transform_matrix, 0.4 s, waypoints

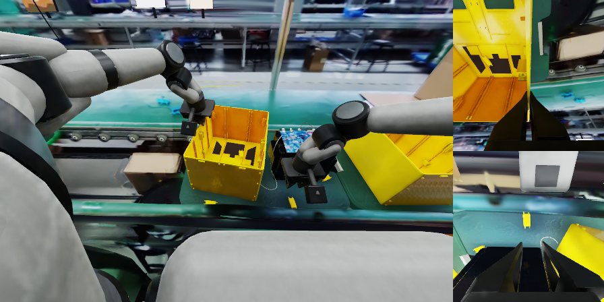R 360 -147 79, -1 0 -100, -4 100 0, 35. L 571 148 157, 29 -7 -95, 21 98 0, 3. Base. Camera 61 61 537, 70 0 -72, 0 -100 0
right matrix: -0.999 -0.045 -0.006 0.360 -0.045 0.999 0.001 -0.147 0.006 0.002 -1.000 0.079; gripper: 0.035
left matrix: -0.933 0.214 0.290 0.571 0.203 0.977 -0.066 0.148 -0.297 -0.003 -0.955 0.157; gripper: 0.003
base: 0.000 0.000 0.000

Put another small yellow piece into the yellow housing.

right matrix: -0.999 -0.052 -0.001 0.344 -0.052 0.999 -0.001 -0.160 0.001 -0.001 -1.000 0.013; gripper: 0.036
left matrix: -0.933 0.214 0.290 0.571 0.203 0.977 -0.066 0.149 -0.297 -0.003 -0.955 0.157; gripper: 0.000
